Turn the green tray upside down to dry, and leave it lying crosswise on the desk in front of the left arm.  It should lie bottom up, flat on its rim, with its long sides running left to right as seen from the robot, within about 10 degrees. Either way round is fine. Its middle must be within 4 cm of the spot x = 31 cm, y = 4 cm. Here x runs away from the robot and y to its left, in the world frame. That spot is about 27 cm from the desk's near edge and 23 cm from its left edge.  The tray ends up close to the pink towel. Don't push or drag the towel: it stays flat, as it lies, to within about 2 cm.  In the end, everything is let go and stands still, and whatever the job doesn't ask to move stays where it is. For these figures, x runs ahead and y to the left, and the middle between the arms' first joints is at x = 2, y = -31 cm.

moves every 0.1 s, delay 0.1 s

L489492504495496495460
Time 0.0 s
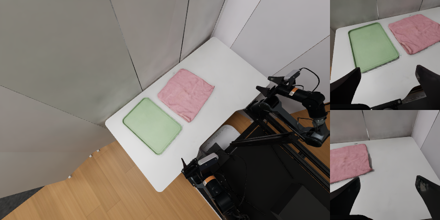C573 R642678348449552569581502558100 L531681249461560570589504546100

L478484508489492490460
L470480515486490489460
L467480521486489490464
L473485519490491493477
L474489524491491494492
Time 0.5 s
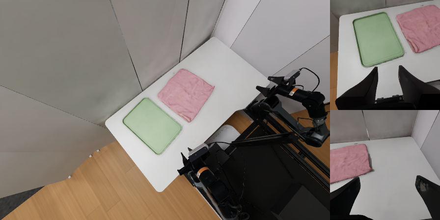C573 R642678348449552569581502558100 L522676253462575554584503555034

L473491529491491496500
L470492534489490496500
L471495537490491498500
L474499538491492499500
L476502539491493500500
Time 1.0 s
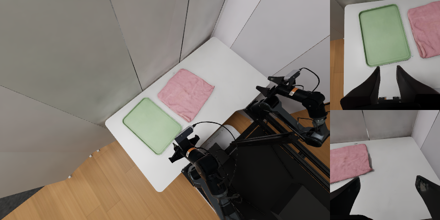C573 R642678348449552569581502558100 L512674264462585536577507563030

L482501529494494500500
L484504530495495501500
L485509534494495501500
L484510539494495502500
L487508531496496502500
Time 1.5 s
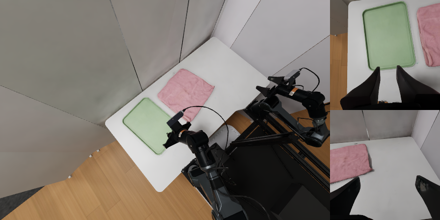C573 R642678348449552569581502558100 L504677276460589521572516568030

L489512531496496503500
L489513534496496503500
L488517539495496504500
L492512530496497503500
L494514529497498503500
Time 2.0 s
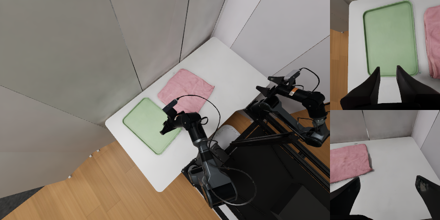C573 R642678348449552569581502558100 L500683288457590511568524569030

L494518531497498504500
L493523536495497504500
L495517528497498503500
L497518527498498504500
L498522528497498505500
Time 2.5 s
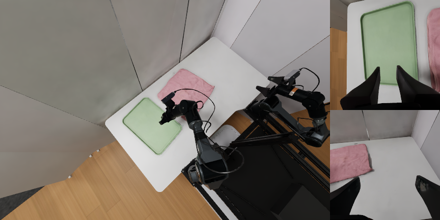C573 R642678348449552569581502558100 L497692300453588502565533568030

L498527534497498505500
L498520526498499504500
L500521525498499504500
L501525526498499505500
L501531529497499506500
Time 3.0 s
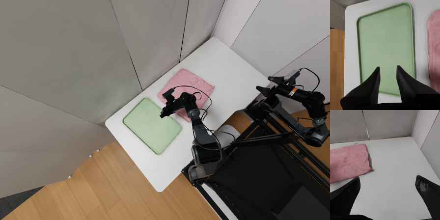C573 R642678348449552569581502558100 L496702310448585496562541567030

L501523521498499504500
L502524521499500504500
L503527523499500505500
L504531525499500506500
L504525520499500505500
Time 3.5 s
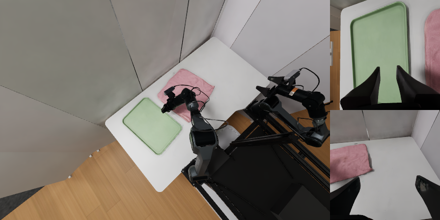C573 R642678348449552569581502558100 L497714318442581492559548565030

L504521516500500504500
L504518513500500504500
L504517512501500503500
L504515511501500503500
L503512510
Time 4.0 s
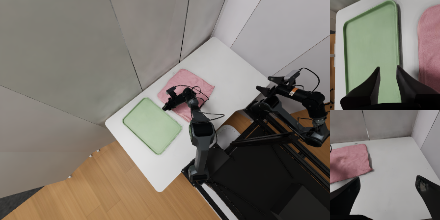C573 R642678348449552569581502558100 L498723323439578490557553563030

L503510509501500502500
L503508508
L503508507501500502500
L503508507
L503508508501500502500
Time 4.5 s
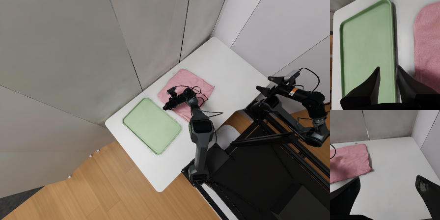C573 R642678348449552569581502558100 L499728325437577490556554563030

L503505507
L502502505
L502500503
L501499503
L501499503
L501500503
L501499503
L502500503
L501500503
L501499503
L502499503
L502500503
L501500503
L501500503
L498511498500497495500
L495519494500495490500
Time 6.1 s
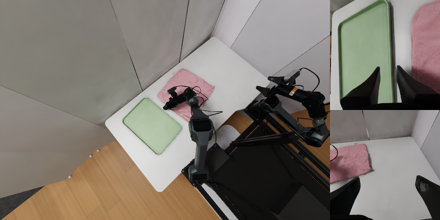C573 R642678348449552569581502558100 L499729326437577490556555562030

L494523493499495488500
L494523493499494487500
L496520494499495488500
L498517496500496490500
L500511499500498493500
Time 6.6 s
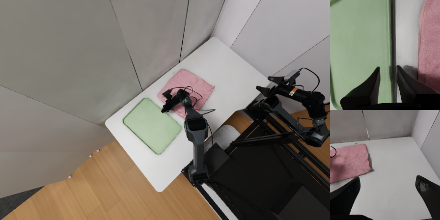C573 R642678348449552569581502558100 L497737322450585484559547566030

L500509500500499496495
L499508500501499498495
L499509500
L499508499
L500508498500499500489
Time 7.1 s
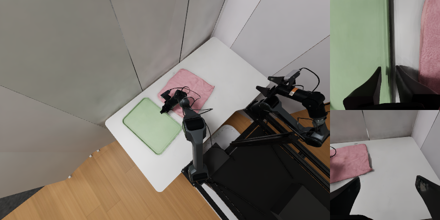C573 R642678348449552569581502558100 L496740322454587484560544566026

L500508498499499500489
L501508499500499500487
L501508500500499500492
L500506500500499500490
L501505500500499500493
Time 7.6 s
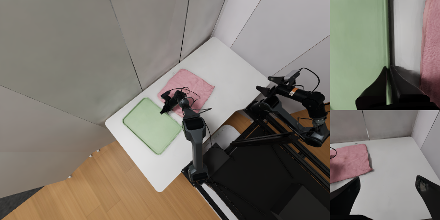C573 R642678348449552569581502558100 L496742322454587483560545566007

L501505500500499500494
L501505500500499500494
L501505500
L501505500
L501505500
L500504500
L501504500
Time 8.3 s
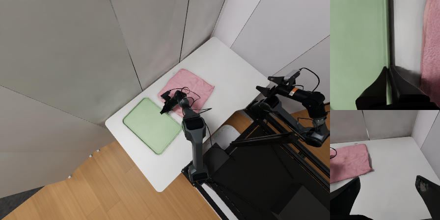C573 R642678348449552569581502558100 L496742322454587483560545566007

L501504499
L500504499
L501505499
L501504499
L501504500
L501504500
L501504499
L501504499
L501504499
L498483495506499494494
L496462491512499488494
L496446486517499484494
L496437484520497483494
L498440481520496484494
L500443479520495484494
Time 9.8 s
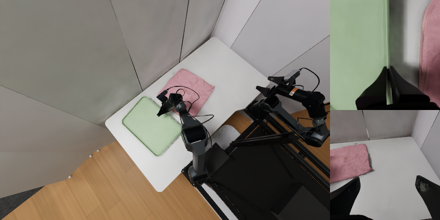C573 R642678348449552569581502558100 L495727318469595498565523573007

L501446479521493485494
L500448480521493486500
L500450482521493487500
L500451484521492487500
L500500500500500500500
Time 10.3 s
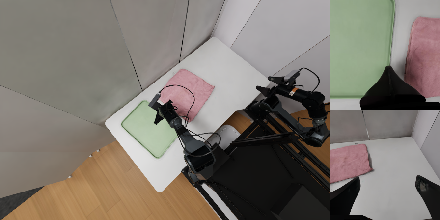C573 R642678348449552569581502558100 L494707309488597522555488583000

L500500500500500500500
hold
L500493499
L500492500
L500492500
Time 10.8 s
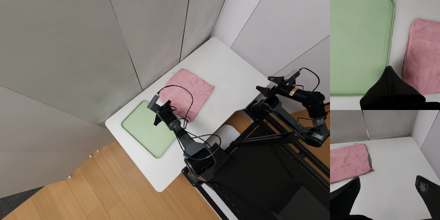C573 R642678348449552569581502558100 L494708309490597522553486584000

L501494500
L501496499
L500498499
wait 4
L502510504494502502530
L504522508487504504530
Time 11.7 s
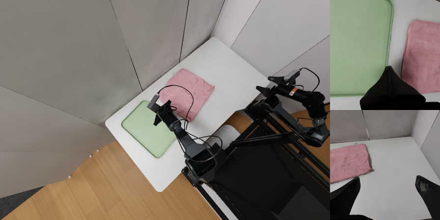C573 R642678348449552569581502558100 L494706309490597524554485583005

L504531511482504507520
L505537510479504508500
L504536510479504511500
L503533510480504512500
L502530512482504514500
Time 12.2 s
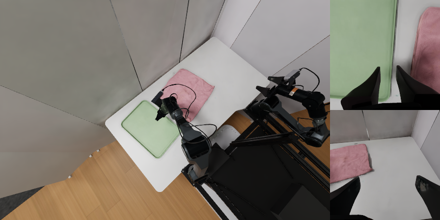C573 R642678348449552569581502558100 L495718313481598503560509579029

L501529513483503516500
L502527513485503517500
L502523512487503517500
L501516509491502514500
L498513503495501509500
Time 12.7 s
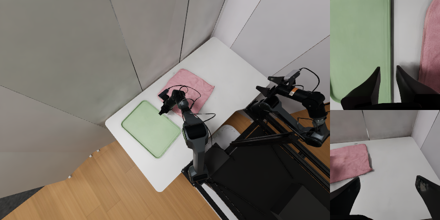C573 R642678348449552569581502558100 L497729319461591487561536571029

L496512498497499505500
L495512496498499503500
L496513496
L496510496
L496510497
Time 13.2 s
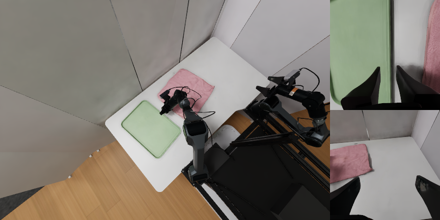C573 R642678348449552569581502558100 L496732319456588484559542569029

L495510496
L495512496
L496512496
L496509496
L497507497
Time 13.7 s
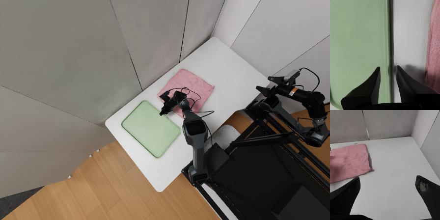C573 R642678348449552569581502558100 L496735318456589485560541569029

L498505498
L498504498
L498504498
L498504498
L498504498
L498504498
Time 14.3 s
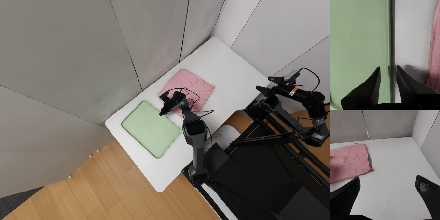C573 R642678348449552569581502558100 L495736318456588485559542569029

L499502499
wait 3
L500506497499500500500
L500510494498501500500
L501512494
L500512495498501499494
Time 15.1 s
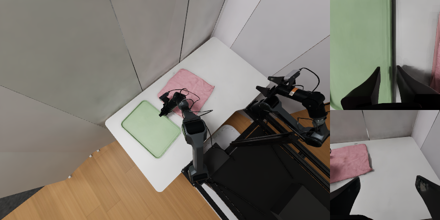C573 R642678348449552569581502558100 L495738317455588483559543568029

L499510497499500500494
L498508498
L498508498500500500491
L498508498500500500492
L499506499501500500491
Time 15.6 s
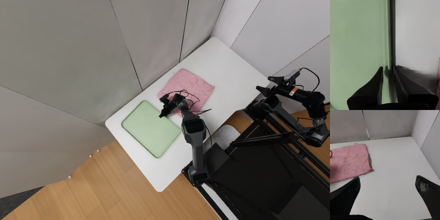C573 R642678348449552569581502558100 L495742316455587482559544567018

L499505500501500500494
L500506500500500499493
L501505499
L500505499499500499492
L501504499499500499493
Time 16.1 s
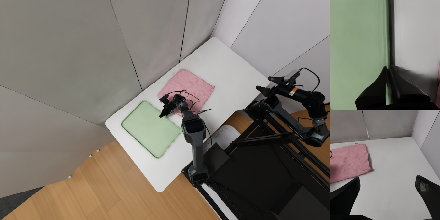C573 R642678348449552569581502558100 L494742316455587483559544567007

L501504499499500499493
L500504499
L500504499
L501504499
L501505499
L501505499
L501504499
L500504499
L500505499
L501504499
L501504499
L501505499
L500504499
L500504499
L500504499
L501504499
L500500499501500498493
L500495499502500497493
L500487498504500495493
L499478497506500493493
L498469498509500491493
L498463499511500490493
